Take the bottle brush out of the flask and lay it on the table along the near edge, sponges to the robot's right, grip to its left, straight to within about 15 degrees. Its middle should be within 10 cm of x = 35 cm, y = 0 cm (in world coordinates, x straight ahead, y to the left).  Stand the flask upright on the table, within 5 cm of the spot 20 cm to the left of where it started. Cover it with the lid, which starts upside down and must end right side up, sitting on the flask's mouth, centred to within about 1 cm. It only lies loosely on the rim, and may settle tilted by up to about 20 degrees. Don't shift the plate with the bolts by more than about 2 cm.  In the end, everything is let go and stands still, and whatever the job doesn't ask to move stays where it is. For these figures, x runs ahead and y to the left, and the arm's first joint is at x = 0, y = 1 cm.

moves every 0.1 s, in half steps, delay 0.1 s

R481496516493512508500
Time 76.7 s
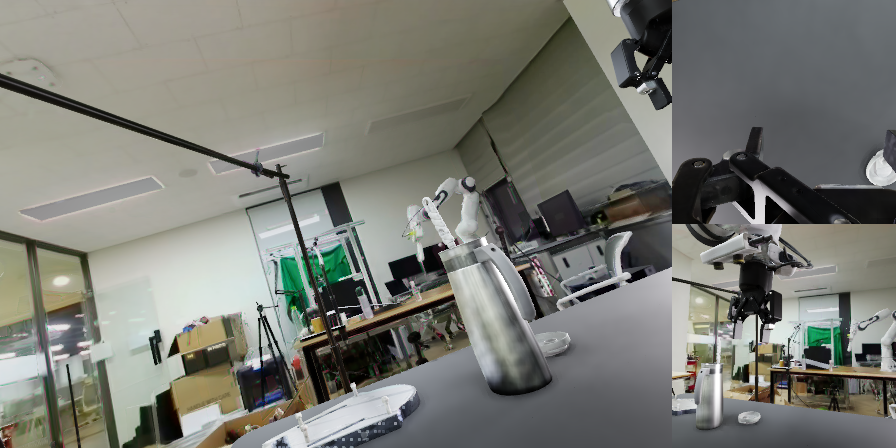C487 R627480343490600501403490524087e593377235

R463492535485524516500
R446488552479534522500
R439484564473540524500
R436486570471542525494
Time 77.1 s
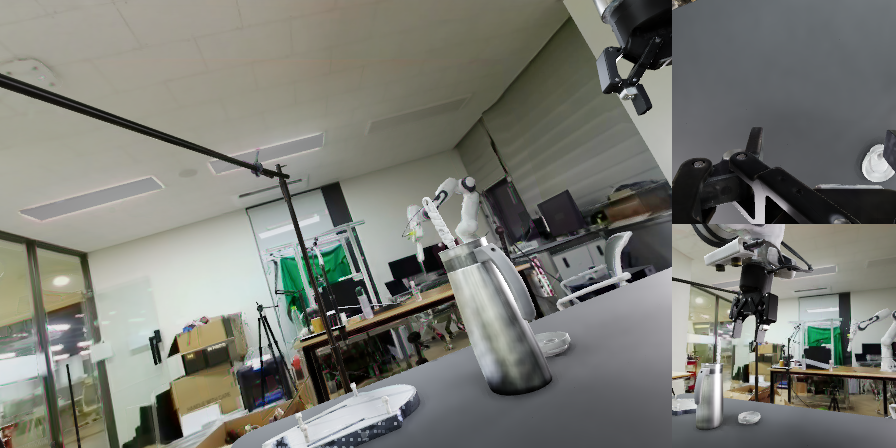C487 R622479346483599497407485535087e593377240

R438486570468542526494
R438486570468542526494
R440484571468542526500
R438482570470542527500
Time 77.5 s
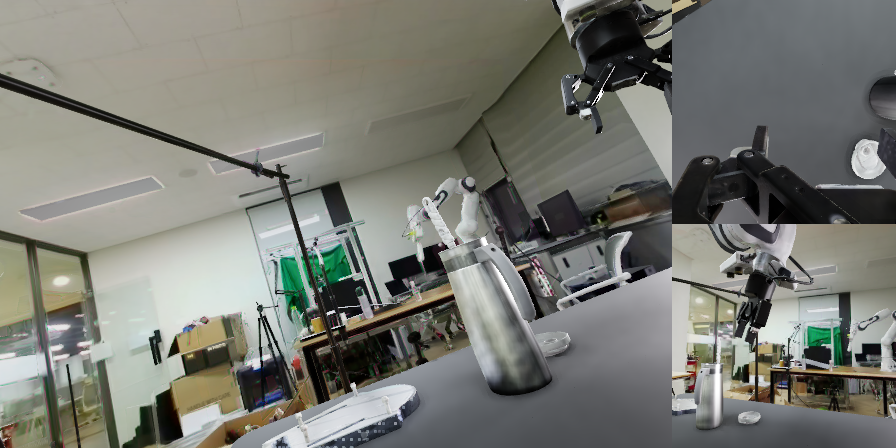C487 R612477354469594489419480555081e595379253

R438482570470542527500
R437480568470542527485
R437480568468542526485
R437480568468542526487
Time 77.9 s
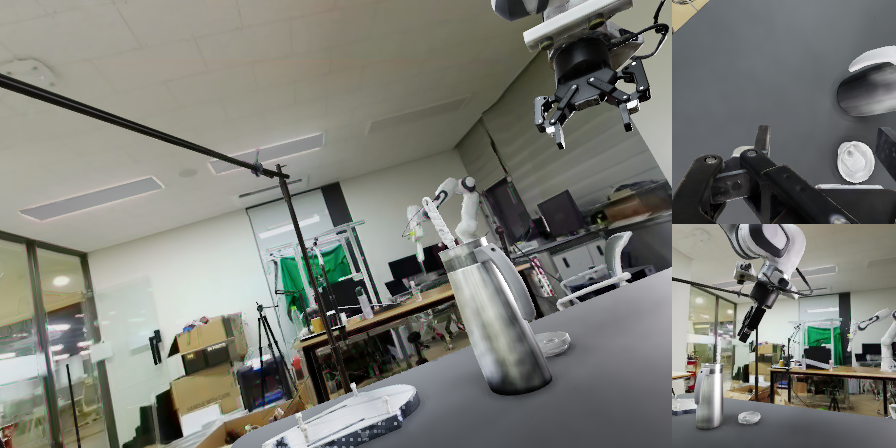C487 R603475363454588486436478574074e596382264

R437480568469542524500
R437480568469542524500
R437480568470542527500
R436478565470542527500
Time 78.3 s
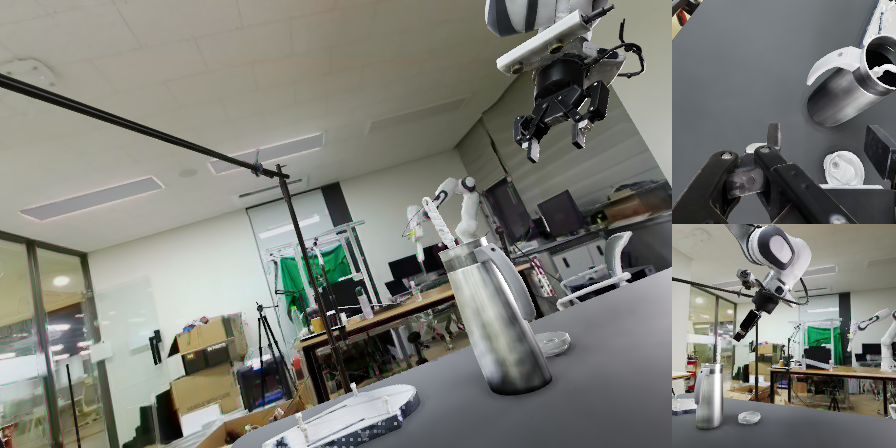C487 R594473373440579486456482588065e598385273

R438478566470540527500
R437478563470540527500
R436478565469540529500
R455482545475528520500
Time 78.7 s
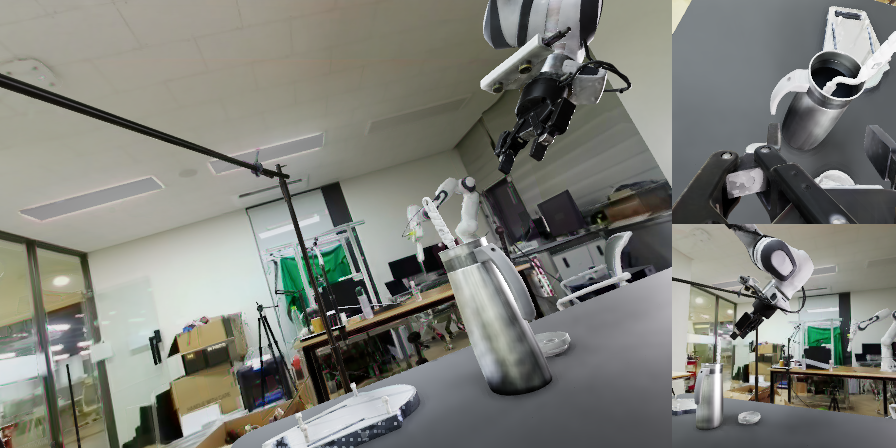C487 R584471382428569491478489597065e598388279

R460482542478526519500
R463482539478526517500
R461480539480526518500
R471484530484518513500
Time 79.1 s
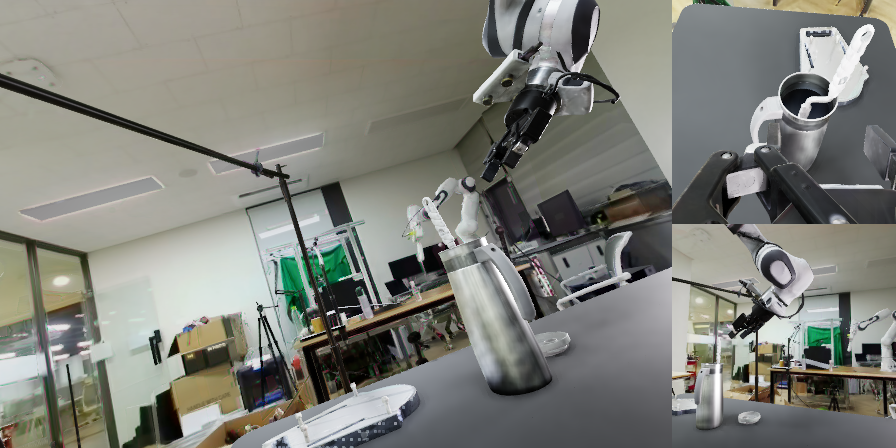C487 R578470388421561495492498600065e598390282

R474488528487516512500
R478490530487516510500
R478490530489516511500
R480492529490516509500
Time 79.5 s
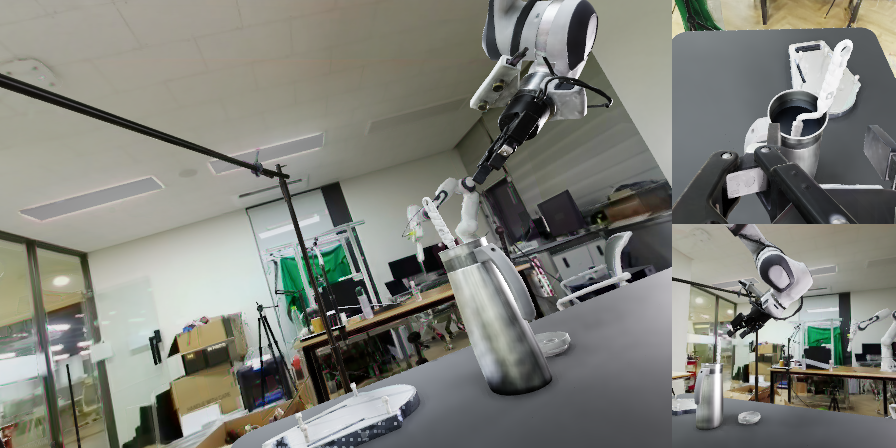C487 R575469391418556497499503600065e598391283

R480492529491514507500
R481492527491514507500
R481492527491514507500
R484494526492512505500
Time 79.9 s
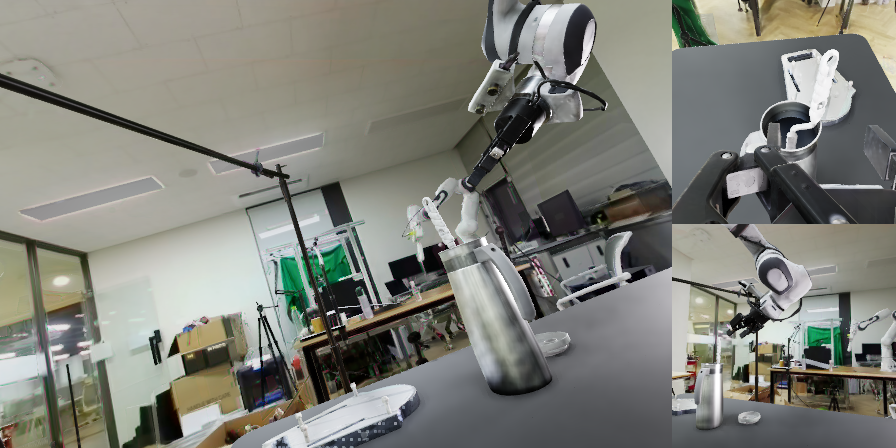C487 R572468393416554500504506600065e598391284

R489496522494510504500
R493496517495508502500
R494496515497506503500
R495496513497506501500
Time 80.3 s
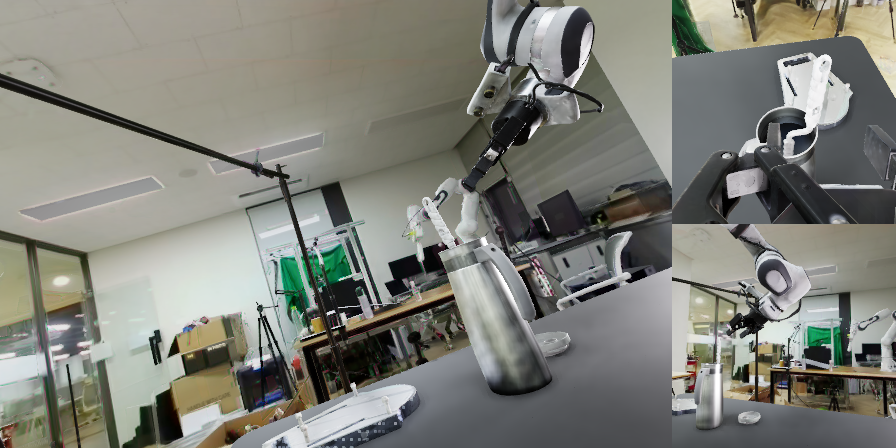C487 R571468394415553501506508599065e598392284

R495496513497506501500
R496498511
R497498507
R500498504
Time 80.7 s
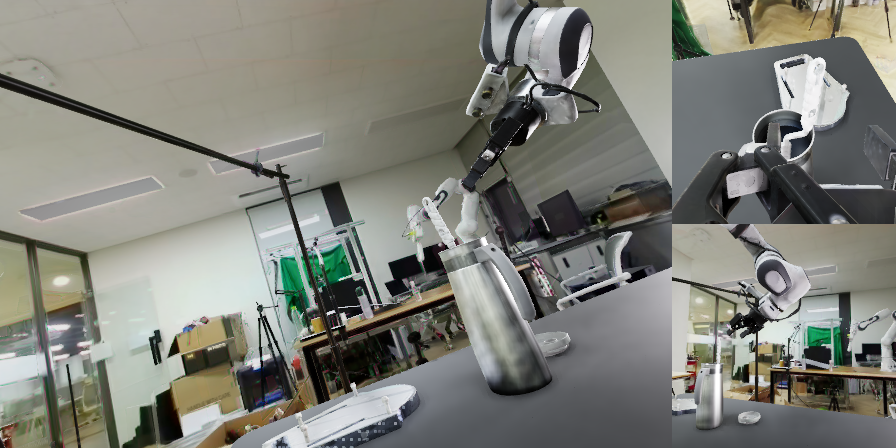C487 R571467395415552502509509599065e598392284

hold
hold
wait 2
R475516503501498498500
R448530506500498494500
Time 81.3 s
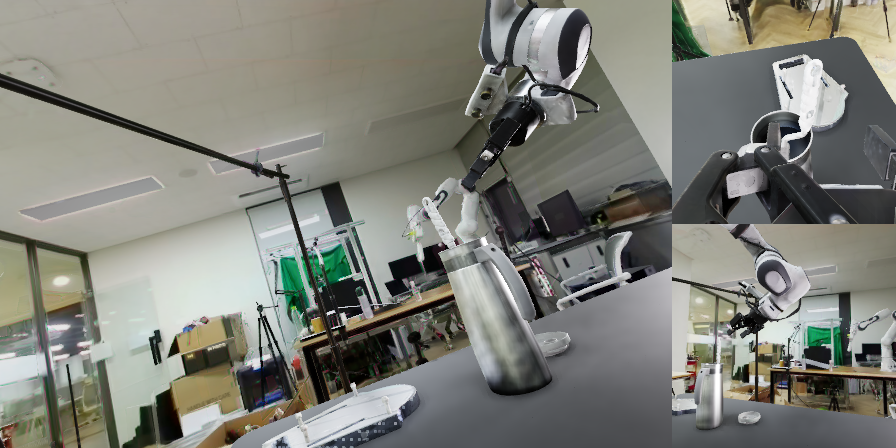C487 R570467396415552503509510599065e598392285

R431540507499498491500
R419548503499498491500
R426546497498498493500
R441542492498500493500
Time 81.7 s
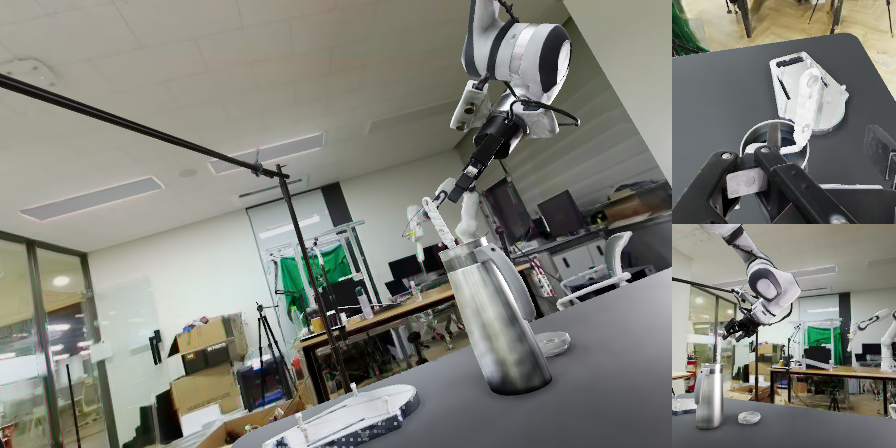C487 R561472398417555502508509599065e595393286

R461532491
R469526490
R476520489
R476518489
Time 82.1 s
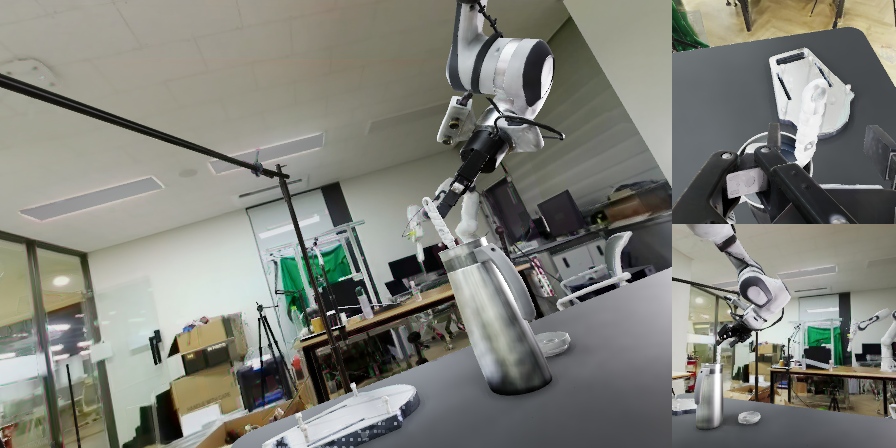C487 R553477399418557502508510599065e592393287

R479518488
R481518488
R481516488
R483516489
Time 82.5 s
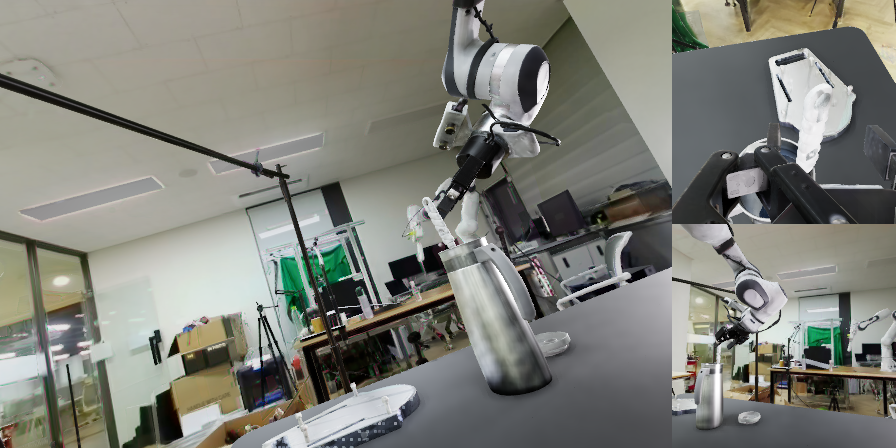C487 R550479399418557502509510599065e592394288

R483516489
R487512489
R492510488502500501460
R494506487502500501460
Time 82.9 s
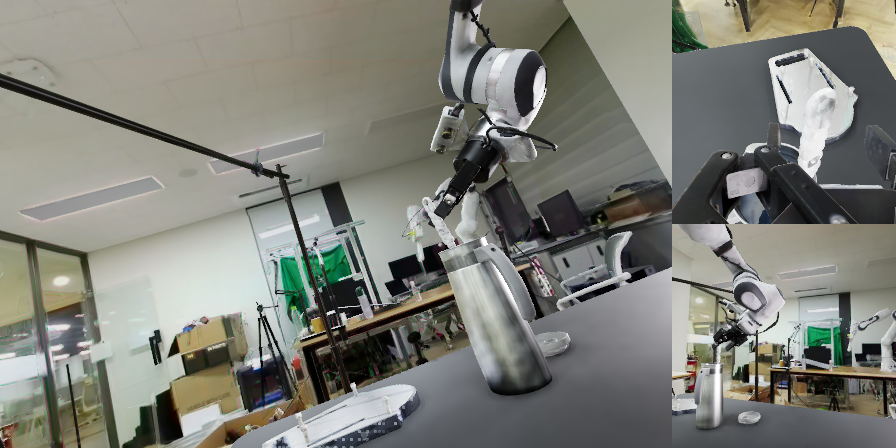C487 R548481399418557502509510599064e591394288

R496506488503498499460
R498504489503498499460
R498504489503498499460
R498504489503498499465
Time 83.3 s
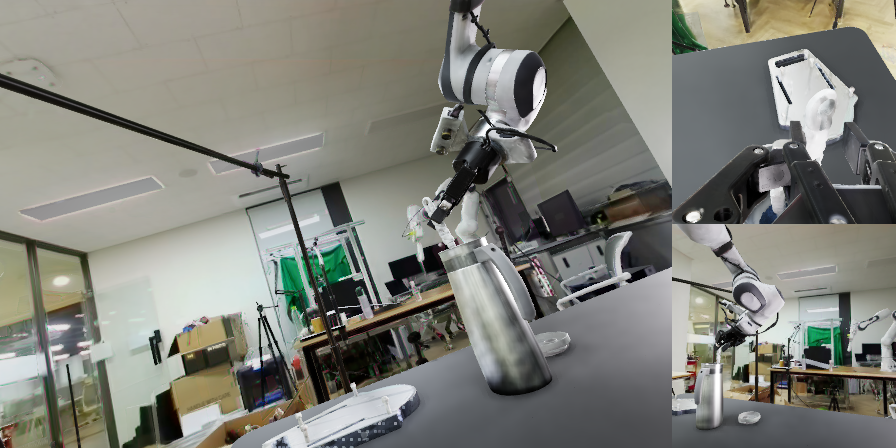C487 R548481399418557502509510599031e591394288

R500502489503498499474
R501500492503500499479
R502500494503500499479
R501498496501500498479
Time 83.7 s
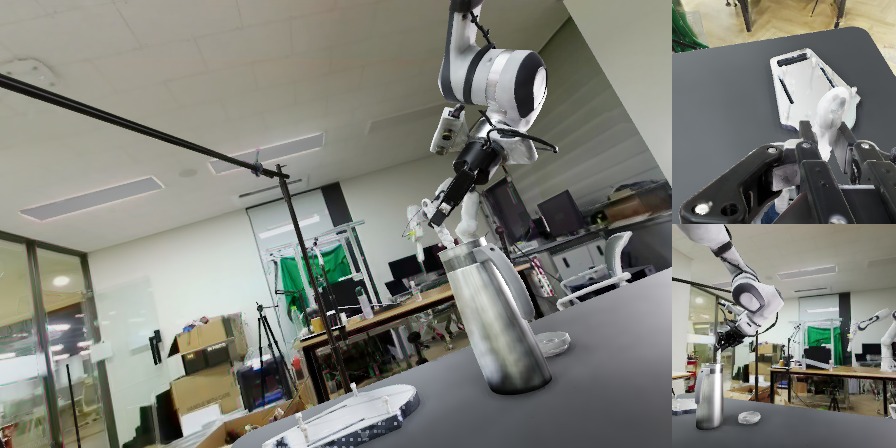C487 R548482398418557502509510599021e591394288

hold
hold
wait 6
R501454503
R500406504
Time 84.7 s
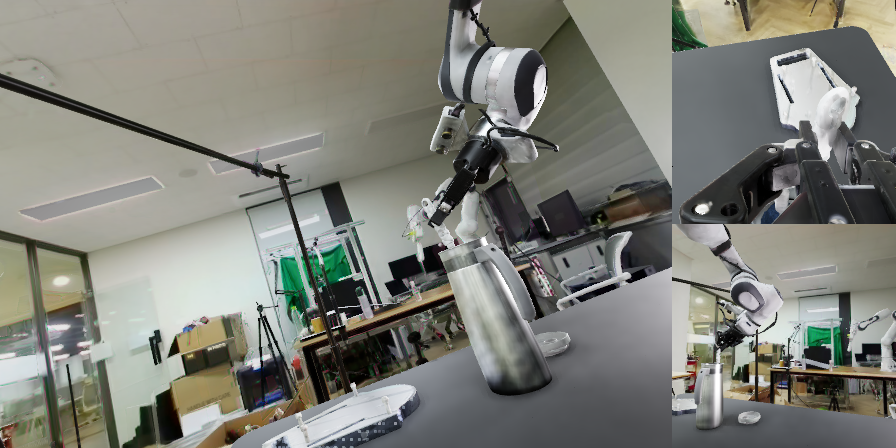C487 R548481398418557502509509599021e591393287

R500364506
R499336504
R498330499
R500336496495498502490
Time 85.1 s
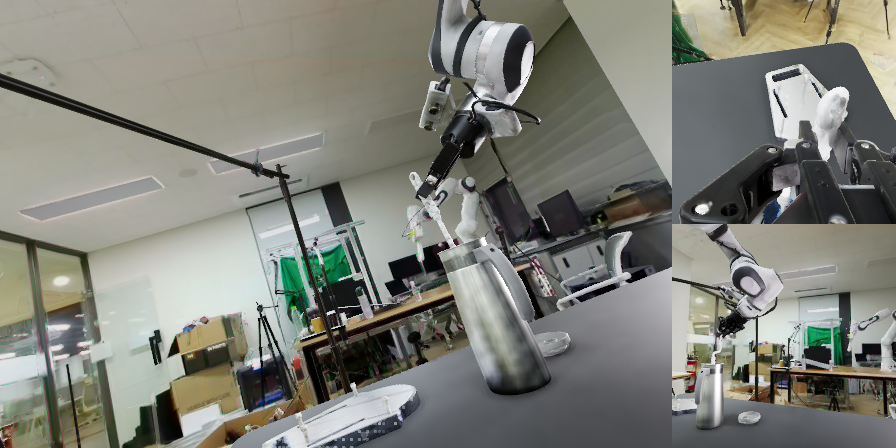C487 R547463400418557504510507599021e591390282

R501344496493496502490
R502350494493496502490
R503354497492496499490
R505354498492496499490
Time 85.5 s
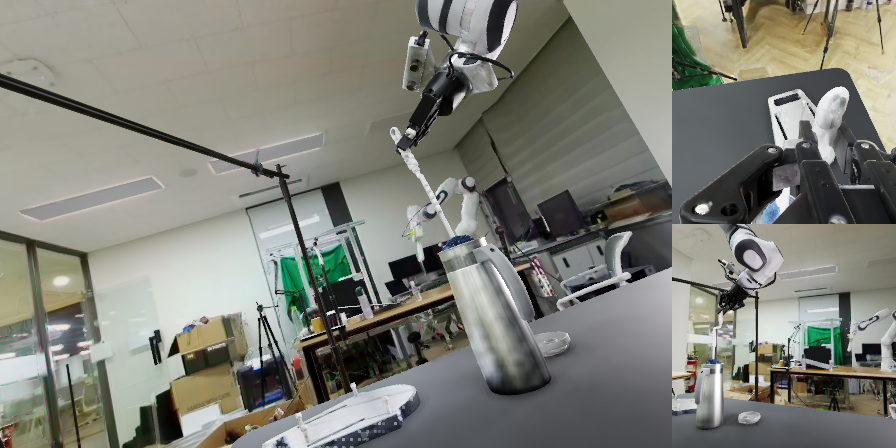C487 R547438399418557505510506599021e591387277

R507372483492496493490
R507390471492496486490
R507434443492496476490
R504468422491496467490
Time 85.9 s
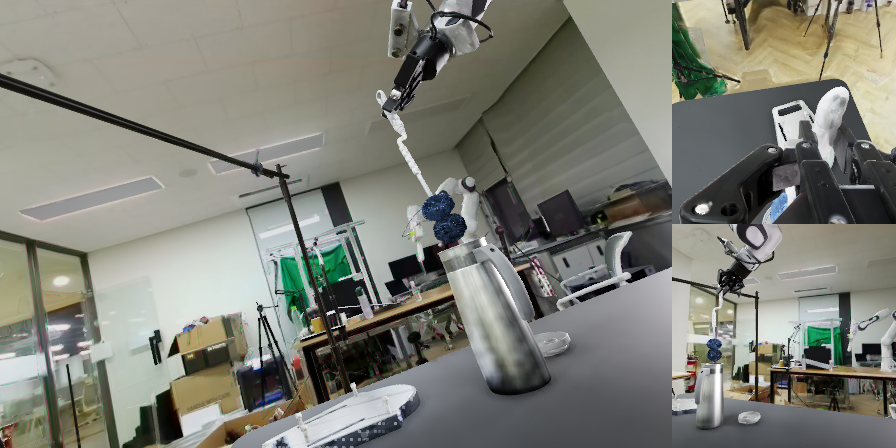C487 R547419397420560504510506599021e591385274

R500490423493496469490
R497514415492496465490
R501534408491498462490
R503538420493498469490
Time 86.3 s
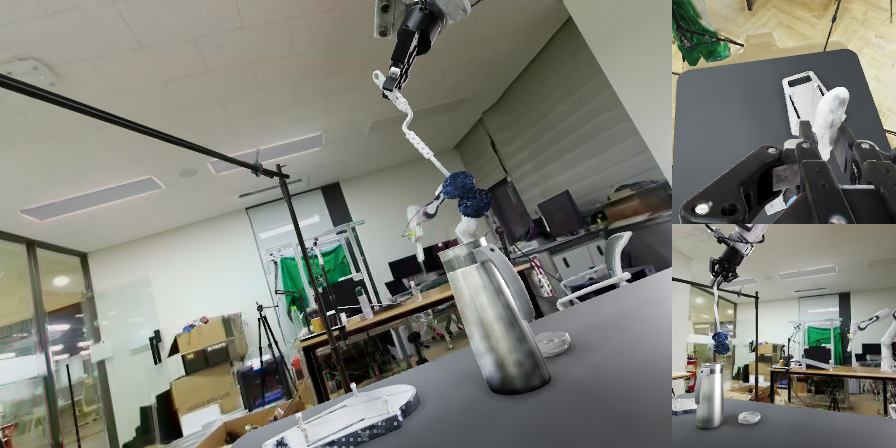C487 R548416387432573502509505599021e590382267

R506554429494500470490
R511570440497502469490
R512576447497502469490
R511584450496500471490
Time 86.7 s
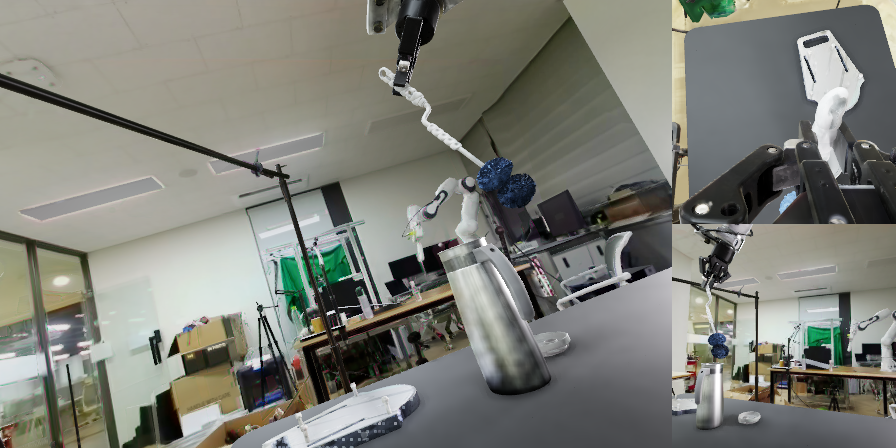C487 R549423377445583500508506600021e589380258

R514588454496500471490
R517594457496502471490
R512572468498502478490
R510570468498502478490
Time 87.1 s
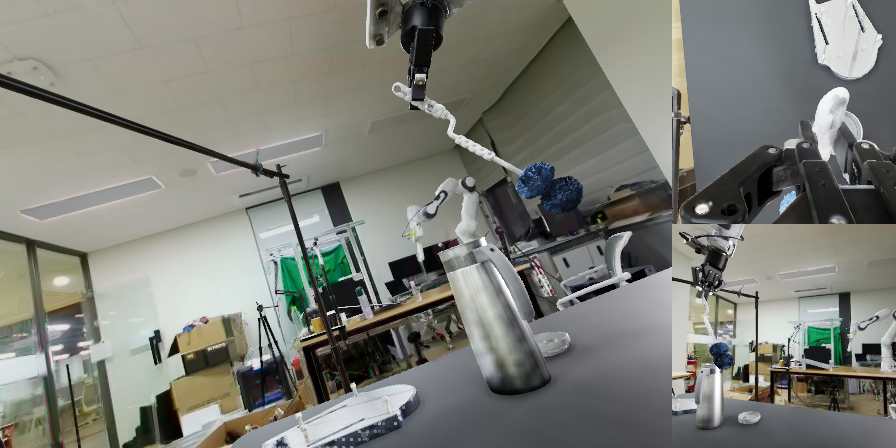C487 R551436371458591498508506600021e588378253

R513574466499502476490
R517582462500502472490
R512566468500502478490
R513568466501500477490
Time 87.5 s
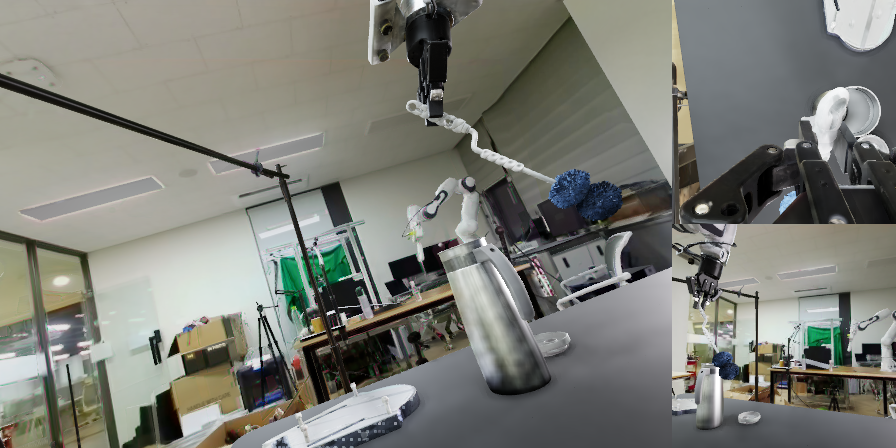C487 R554447367469595498508505600021e587378249

R515570467499500474490
R518580464501500470490
R512564470500502478490
R512566470500502478490
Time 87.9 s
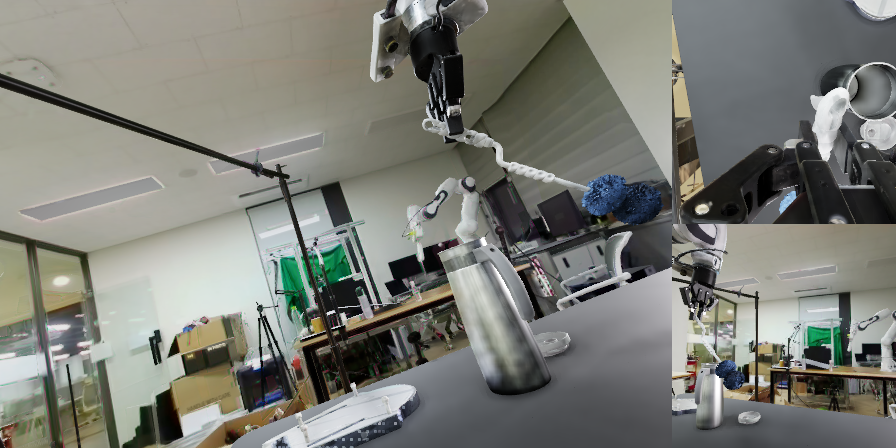C487 R556458363481598497508504600021e587378246

R517570468499502474490
R520578465501500470490
R513562473501500477490
R512564470501500477490
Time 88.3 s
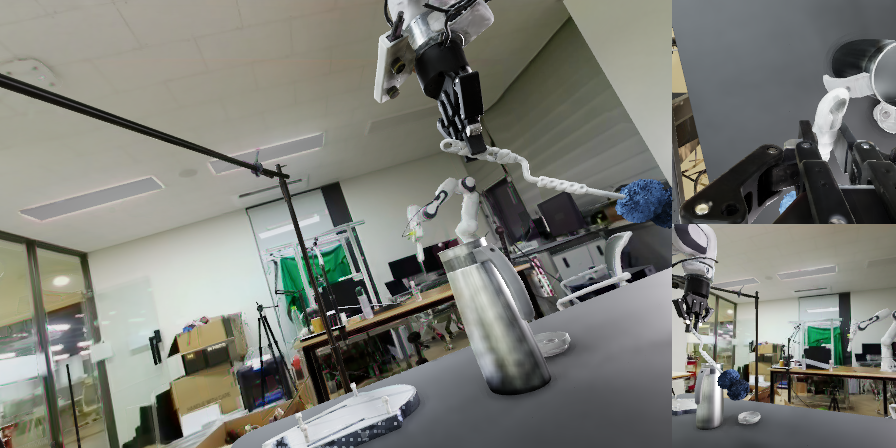C487 R558469359493600497508504600021e586378245

R516566470501500477490
R519576467500500472490
R515560473500502478490
R514564475501502477490
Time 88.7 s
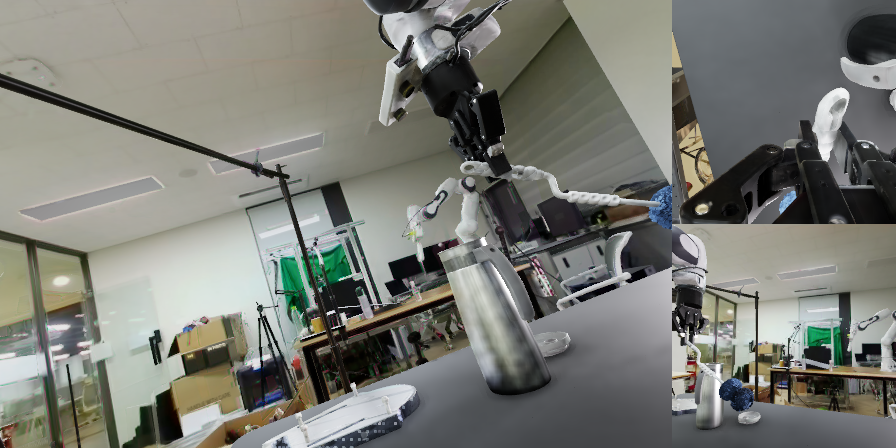C487 R560480354505600496507503600021e585378245

R516568476501500475490
R516580474500500472490
R510566480500500478490
R509570482500500478490
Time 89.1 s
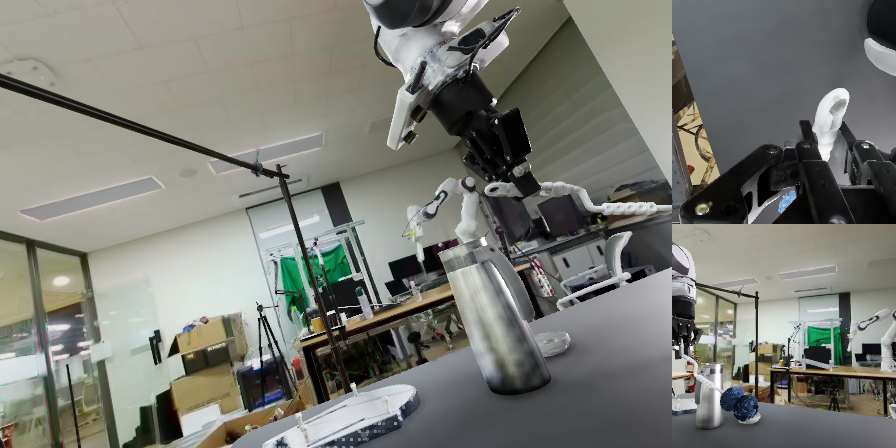C487 R563490349518598497507502600021e584378246

R514574482499500476490
R515584478500500472490
R510568485500500478490
R508570484500500478490
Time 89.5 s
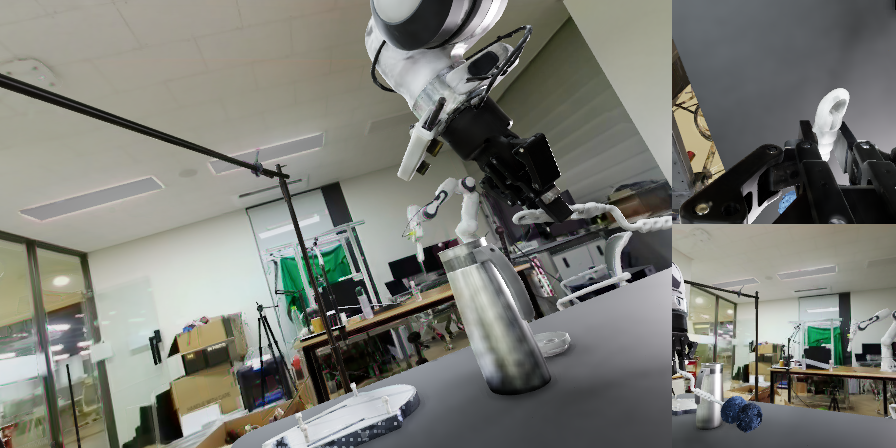C487 R565501345530595497507501600021e583378249

R511574483499500476490
R512582479500500472490
R506568485500500478490
R506572485499500480490
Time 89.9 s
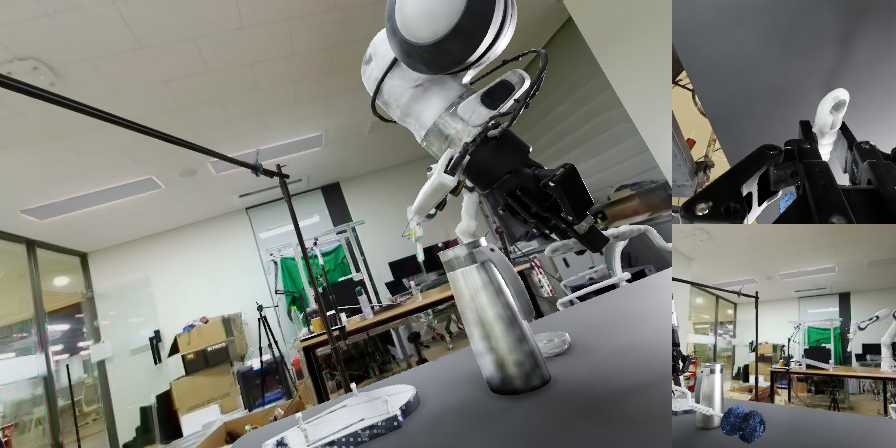C487 R568511341542591497506500600021e581379255

R508576486498500478490
R511584483499500476490
R509594478498500478490
R506598474497500480490
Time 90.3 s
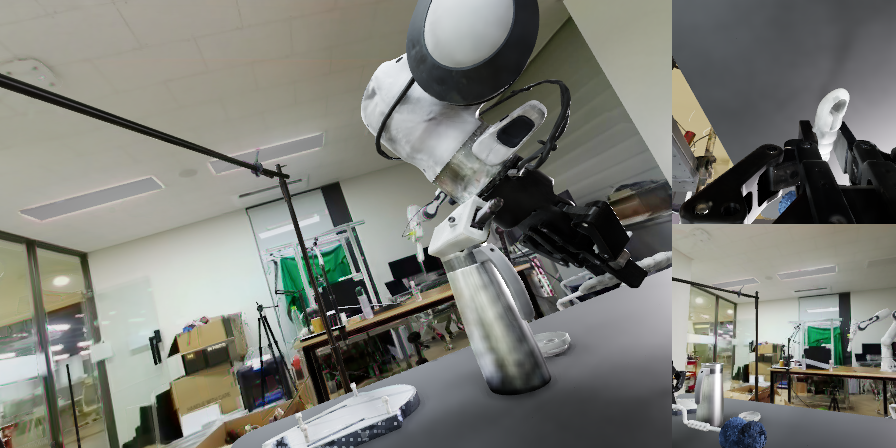C487 R570522337551586497505500600021e579382264

R503582482498500484490
R499576487500500489490
R498568493
R497562497
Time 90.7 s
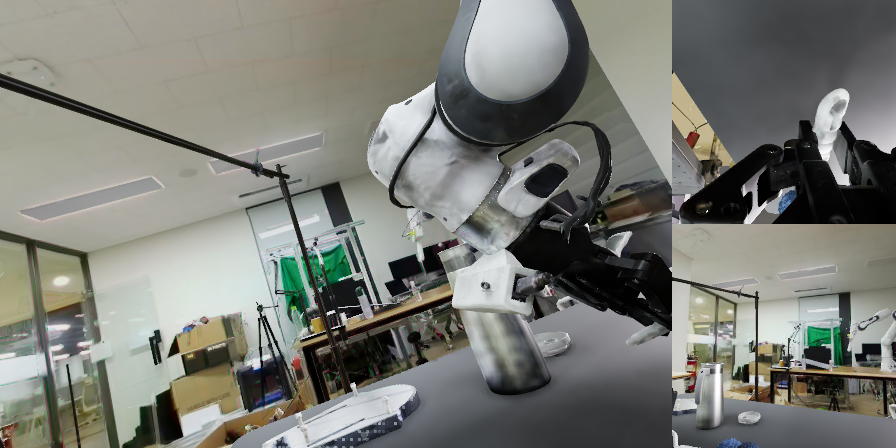C487 R571534332558581497505501600021e576386274

R499544502
R499538504
R498534506e477520525
R497532507e474518522
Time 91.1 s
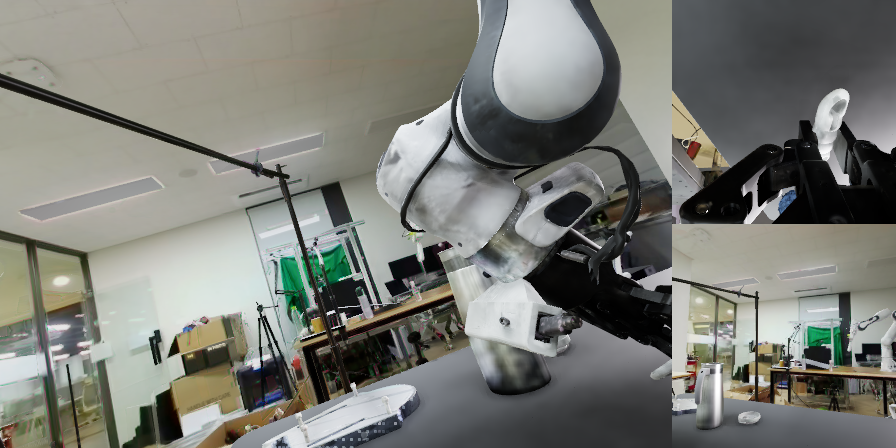C487 R571541330558581497505500600021e574389278

R498530506
R497528503
R499526504
R500526506
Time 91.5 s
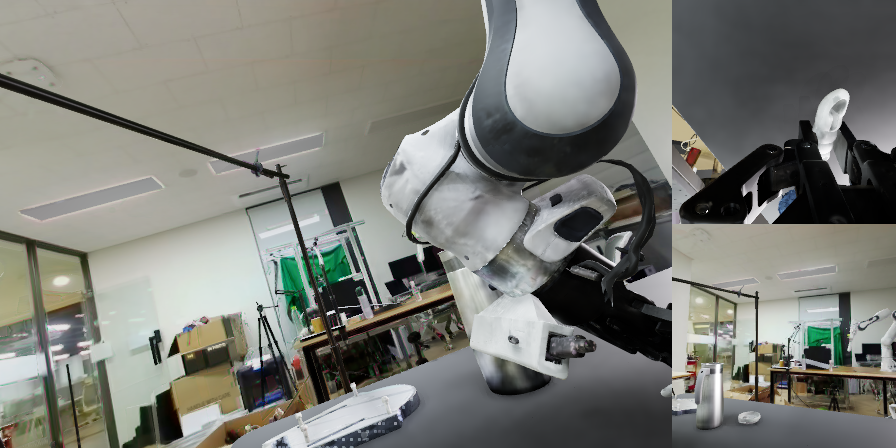C487 R570544329558581497505500600021e572391280

R502526507
R501522509e480516514
R500516511e480512512
R500510511
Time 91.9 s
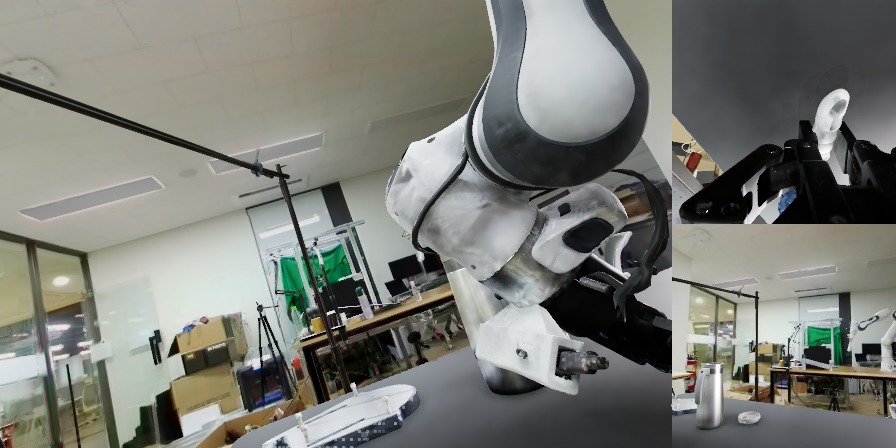C487 R571547328558581497505500600021e571392281

R498508510
R498506510
R499506508
R499506508
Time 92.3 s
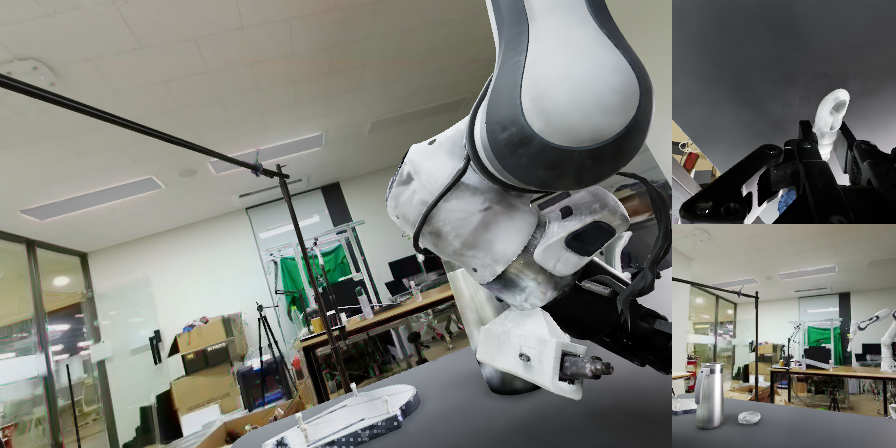C487 R571547328559581498504500600021e569392281

R498506506
R497504503
R497502501
hold
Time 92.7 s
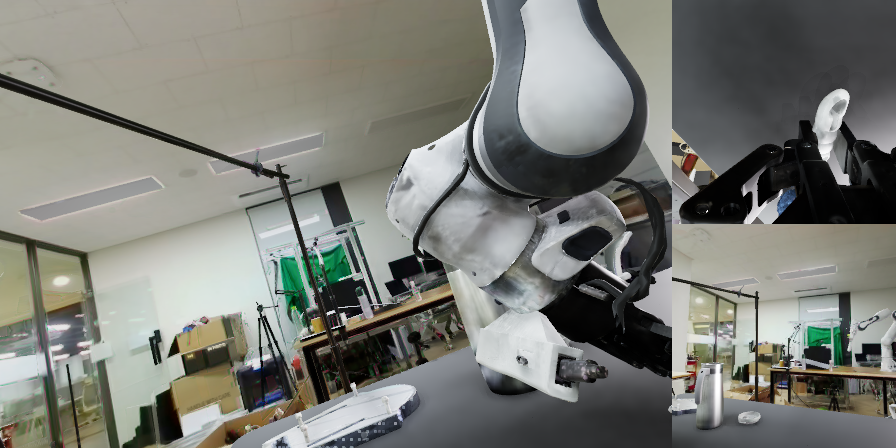C487 R571548329559581498505500600021e569393282

hold
hold
R501498498498500499529
R501498498498500499529
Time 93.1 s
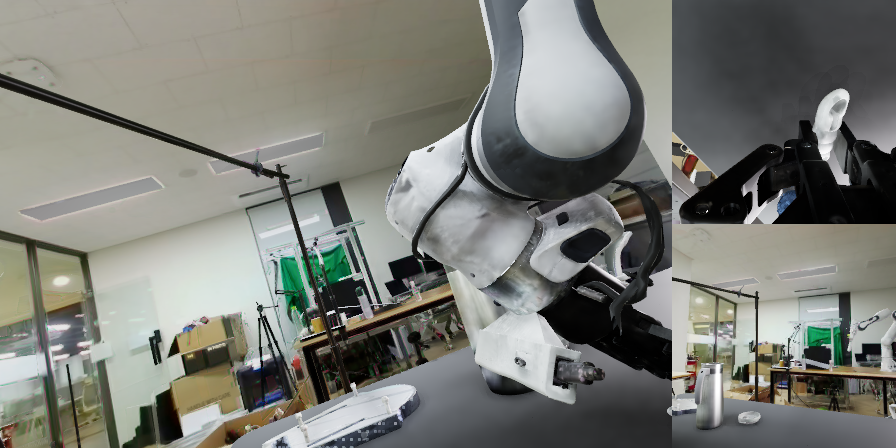C487 R570548329558581497505500600021e569393282

R501498498498500499529
R503498499498500499522
R503498499498500499513
R503498499498498499505
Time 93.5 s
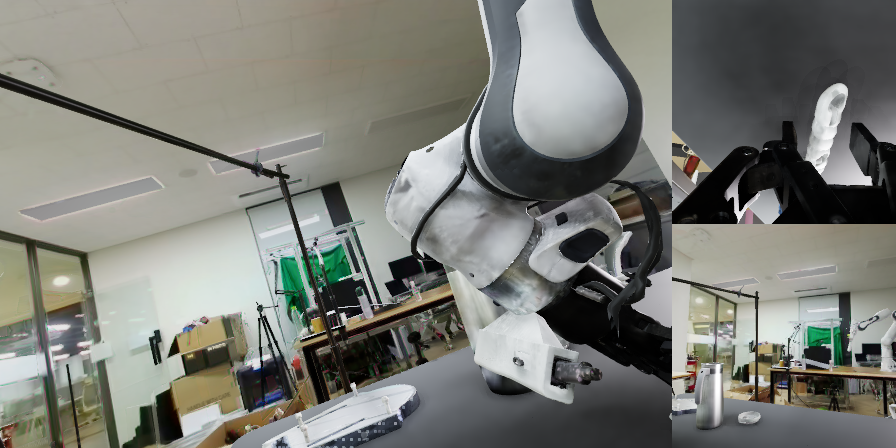C487 R570548329558581497506500600049e569393282

hold
hold
hold
hold
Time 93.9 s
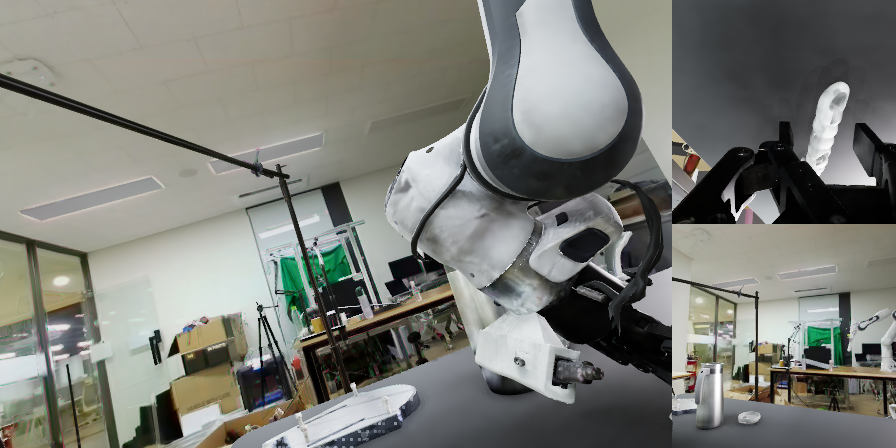C487 R570548329559581497505500600051e569393282

hold
hold
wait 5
R477462504500500500493
R452426507499498502493
